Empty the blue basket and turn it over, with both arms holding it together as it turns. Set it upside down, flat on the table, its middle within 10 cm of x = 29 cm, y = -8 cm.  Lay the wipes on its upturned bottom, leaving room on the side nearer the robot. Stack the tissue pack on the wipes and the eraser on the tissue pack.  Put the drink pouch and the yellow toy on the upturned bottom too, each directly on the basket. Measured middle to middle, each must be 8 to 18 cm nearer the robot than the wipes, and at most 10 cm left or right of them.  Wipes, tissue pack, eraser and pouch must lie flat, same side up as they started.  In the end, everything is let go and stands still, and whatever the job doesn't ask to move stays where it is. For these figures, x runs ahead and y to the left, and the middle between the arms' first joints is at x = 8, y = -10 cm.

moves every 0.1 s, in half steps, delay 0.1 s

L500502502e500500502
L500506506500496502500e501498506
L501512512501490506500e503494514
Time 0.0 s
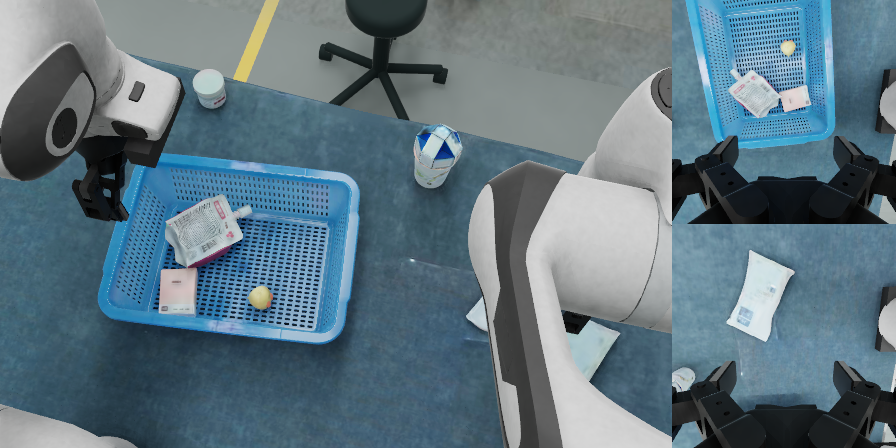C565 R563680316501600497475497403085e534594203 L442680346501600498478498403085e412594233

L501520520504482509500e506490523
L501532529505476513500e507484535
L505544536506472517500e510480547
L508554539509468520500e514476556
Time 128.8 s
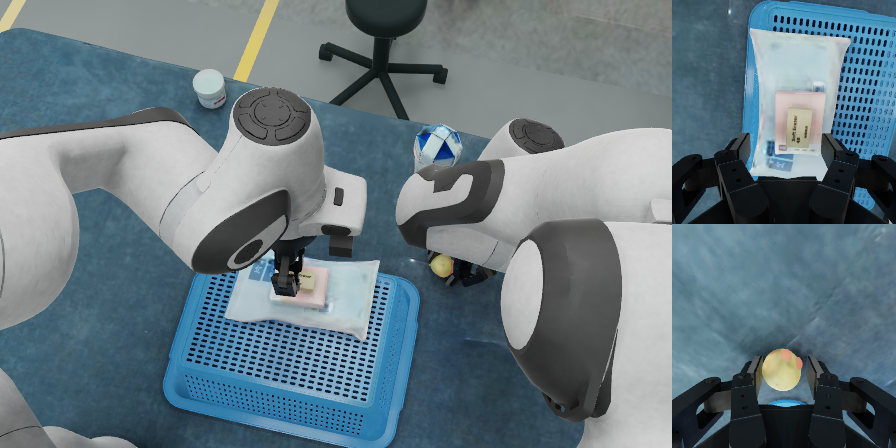C565 R543754349481598489552501415030e554602283 L486711337501600498492498400064e416586266

R499504504498504500470 L444496555505476503500
R499504502498504500473 L442504558503474505500
R499504502498504500473 L443510562503472505500
R499504502498504500473 L456510552503476505500
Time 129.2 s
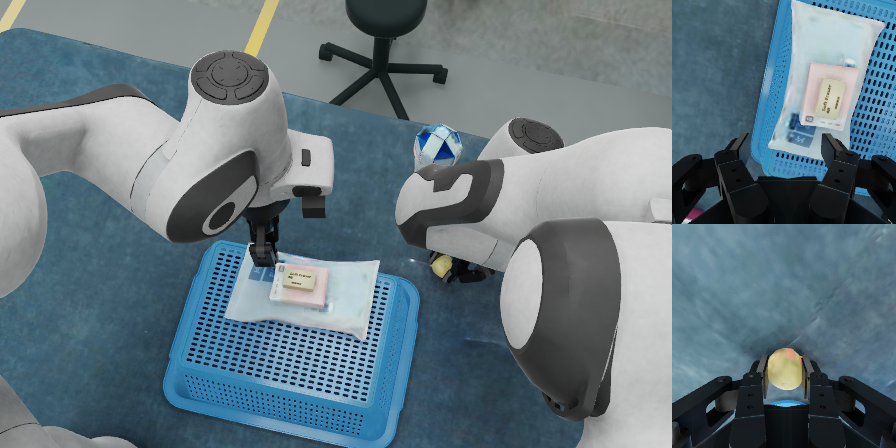C565 R543754349481598489552501415027e554602283 L478710345502600498504498400064e415587265

R499474502 L452514562503474505494
R499444502 L447516569503470505494
R499442502 L457514558506476507500
R498416499 L457516560506476507500
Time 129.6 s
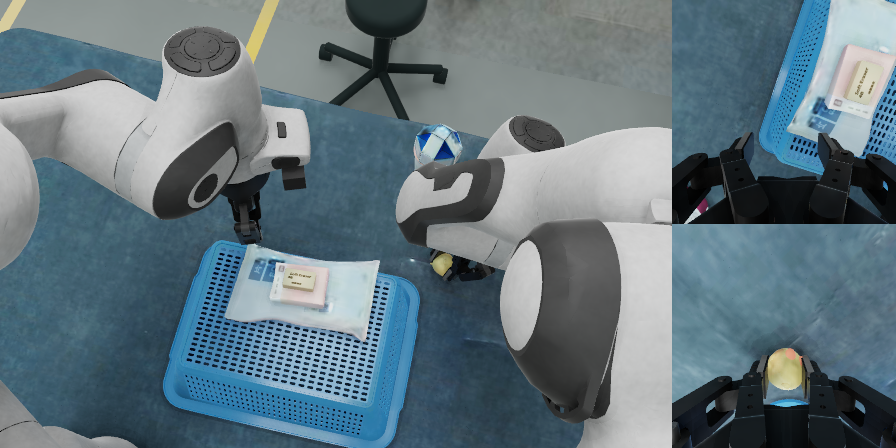C565 R543752350482598490552501414027e553601282 L471711353502600497515497401058e416586268

R496400493 L461516559505476505500
R494386491 L460516562505474505500
R491406490 L468514551505480505500
R491404488 L466516554507480504500
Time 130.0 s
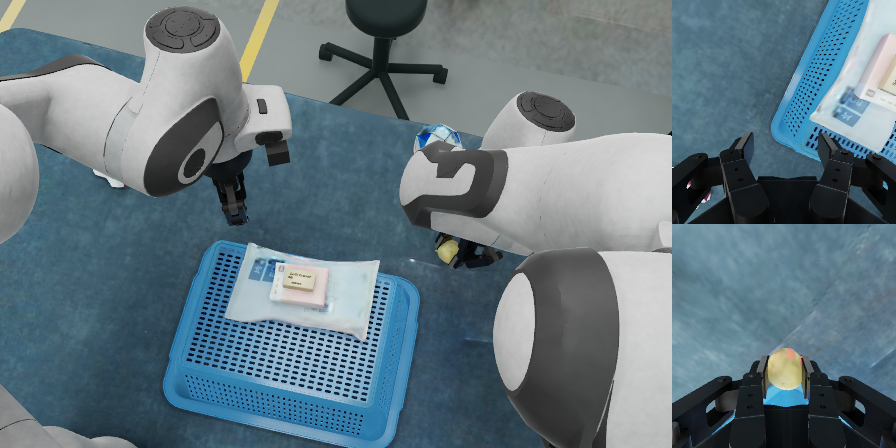C565 R544740351483598490552500415027e551596275 L466712359502600497524497403058e418586271

R490402484 L467516556507478504500
R491396482497504503490 L460516562507474504500
R492416484 L468514551507480502500
R485410481 L467516556507478502500
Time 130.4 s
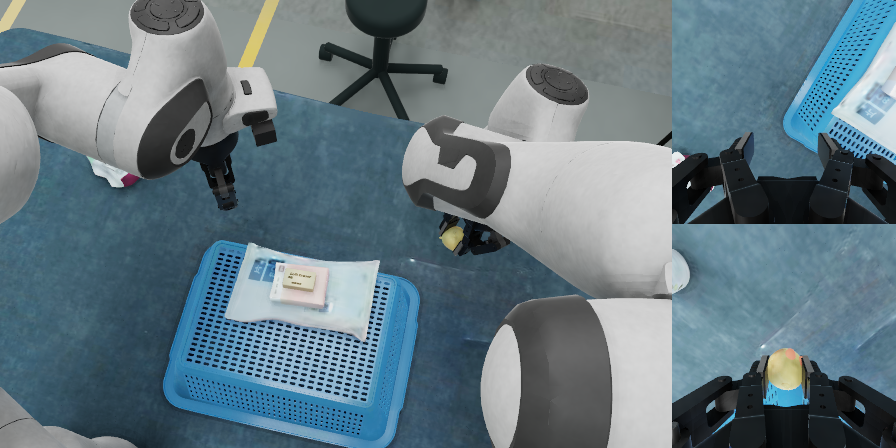C565 R544728351483598489552500415027e547592266 L461713365501600497532497405058e420587275

R476408477497504505490 L467516558507478502500
R466400473497504505490 L462518563505474503500
R448406466 L459520568505472503495
R431416456 L458520570505472503495
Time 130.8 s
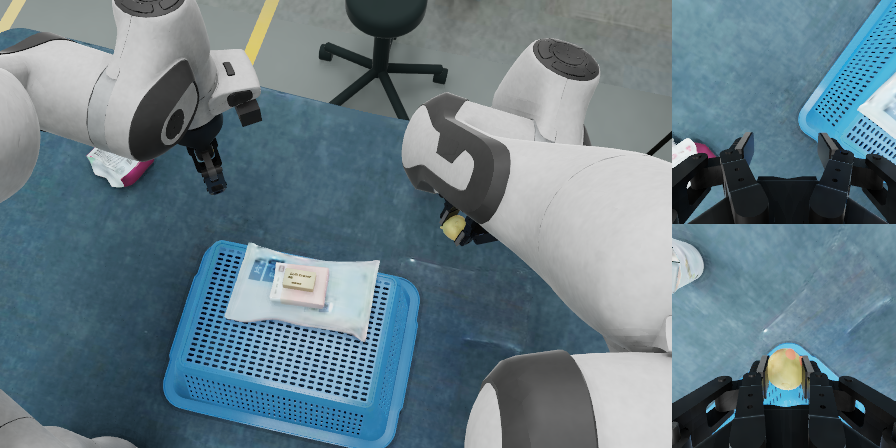C565 R541717350482598489552500415027e544589258 L455713372501600498540498409056e422587279

R418430446 L460520570505472503500
R410450436 L460520570504472501500
R406466429 L459520568504470501500
R407476425 L459520568504470501500
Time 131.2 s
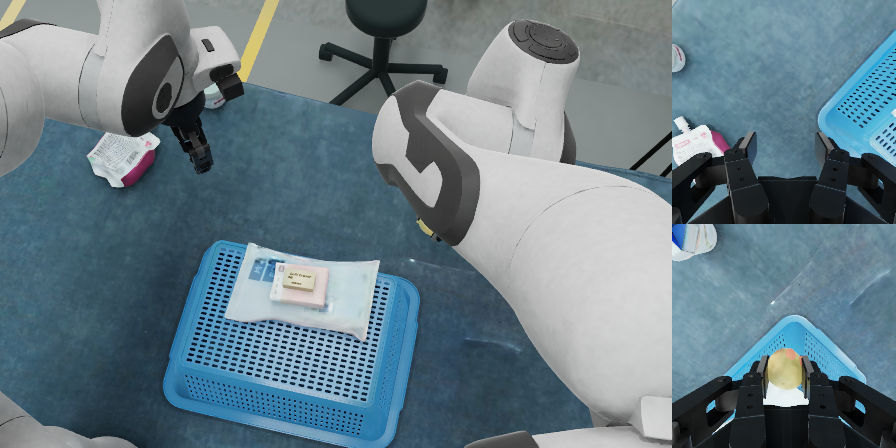C565 R529709346481598489552501415027e539587249 L449715380501600498550497414053e424588284

R432484437 L470518553505478503500
R435486438 L470518553505478503500
R433484439 L469518555505476503500
R422484435 L464518563505472503500
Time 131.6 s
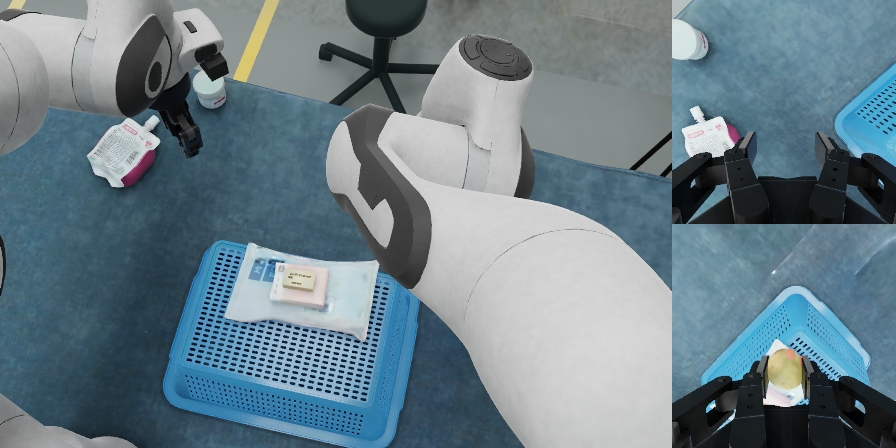C565 R519707340481598489552500415027e536587243 L444716386501600498558498418053e426590289

R438486443 L470516551505478503500
R433486441 L468518553505478503500
R431484439 L466518554504476501500
R421484433 L462518561504474501500
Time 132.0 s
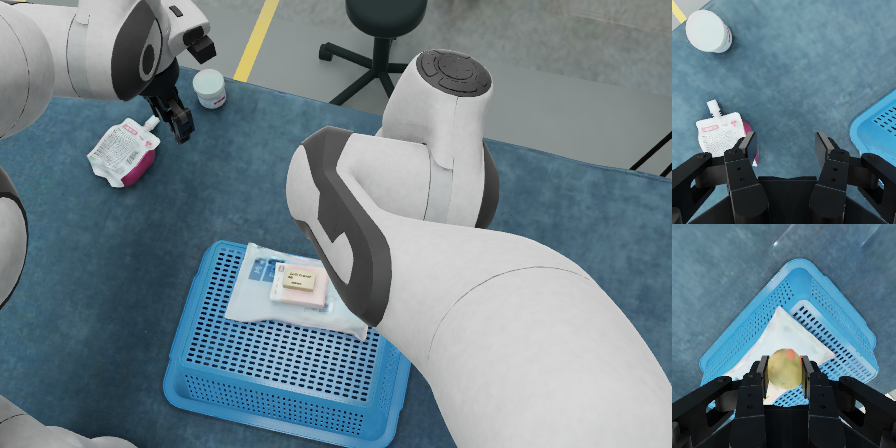C565 R508706335481598489552501415027e533587237 L439717393501600498565498424053e428591294

R440486443 L467516550502478501500
R438486441 L466518552503476503494
R435488440 L466518552503476503494
R426488434 L463520557501472504500
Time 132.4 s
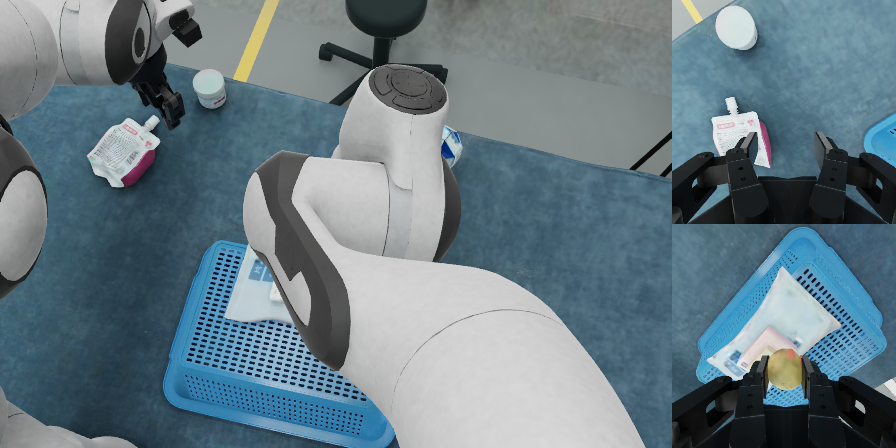C565 R498704329481598489552501415027e532587232 L434718399501600499571499430047e429593299

R443490444 L471518547500478502500
R442490442 L467518548500476502500
R438488441 L465518548500474502500
R428488436 L461518551499472502500
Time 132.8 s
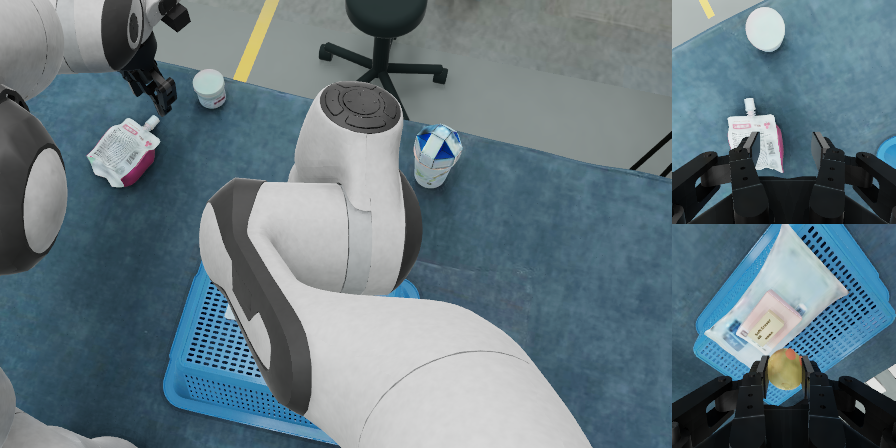C565 R488703324481598489552501415027e531588228 L430719405501600501577500436047e430596303

R445490446 L469516541499478502500
R443496444 L472524538499480502500
R438500443 L476530535499482502500
R429504440 L474538535499482502500
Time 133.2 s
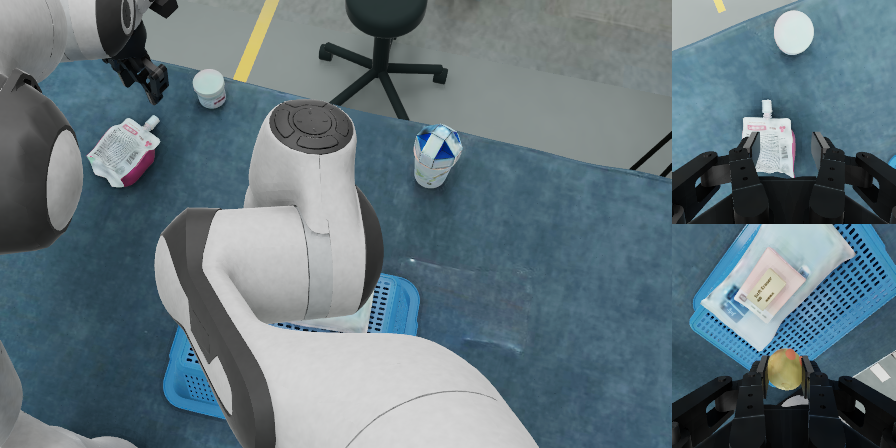C565 R478702318481598489552501415027e530588225 L426721410501600500582500442047e431598308

R432526445 L475542533499484502500
R444542456 L479542530498486500500
R459554467 L484538525500488500500
R470558472 L487534522500490500500
